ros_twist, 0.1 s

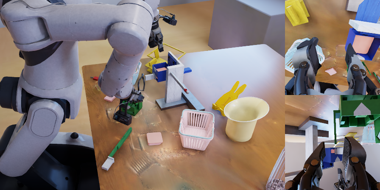R 295 -20 101, 33 59 -74, -85 52 3, 31. L 400 238 213, 25 10 -96, 47 -88 2, 45. Camera 282 -989 822, 3 81 -59, 100 -3 0

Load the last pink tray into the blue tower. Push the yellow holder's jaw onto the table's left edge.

right_twist: {linear: {x: 0.053, y: -0.142, z: -0.025}, angular: {x: -0.28, y: 0.38, z: -0.88}}
right_gripper: {position: 0.073}
left_twist: {linear: {x: -0.035, y: 0.204, z: -0.115}, angular: {x: -0.02, y: 0.08, z: 0.37}}
left_gripper: {position: 0.044}
